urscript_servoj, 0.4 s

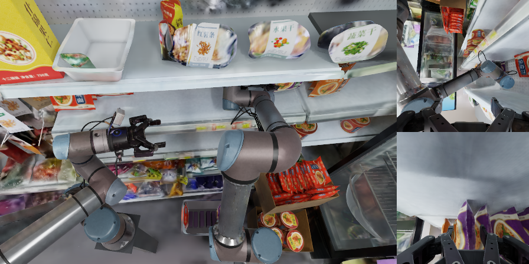R joints 94 -61 88 -151 -150 53, 719 -357 1267, 33 -85 -41, 93 36 0, 50. L joints 56 -129 144 -185 -124 7, 280 101 1416, 37 -92 -14, 93 38 0, 87. Camera -89 -44 2042, 52 4 -85, 11 -99 3
servoj([1.6356, -1.0564, 1.5290, -2.6283, -2.6174, 0.9310]) # right
rq_move(108) # right
servoj([0.9831, -2.2569, 2.5194, -3.2290, -2.1564, 0.1137]) # left
rq_move(3) # left

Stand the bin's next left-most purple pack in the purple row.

servoj([1.7609, -1.1994, 1.6741, -2.4259, -2.6756, 1.1646]) # right
rq_move(106) # right
rq_move(1) # left
